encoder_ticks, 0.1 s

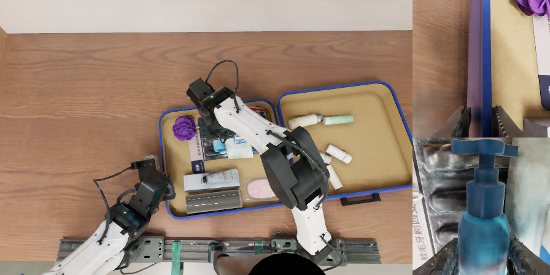R joints 38 124 94 -57 3 29, 340 -1 57, 7 -3 -100, 14 -99 4, 35. L joints -35 50 7 -7 -12 -44, 206 160 44, 64 -16 -75, 13 -94 31, 15. Camera 18 16 914, 34 2 -94, 1 -100 -2
2483,3457,3113,1398,2084,2382,35,1654,2619,2129,1964,1907,1552,15

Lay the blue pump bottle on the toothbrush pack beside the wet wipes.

2488,3468,3116,1425,2078,2388,28,1654,2619,2129,1964,1907,1552,8
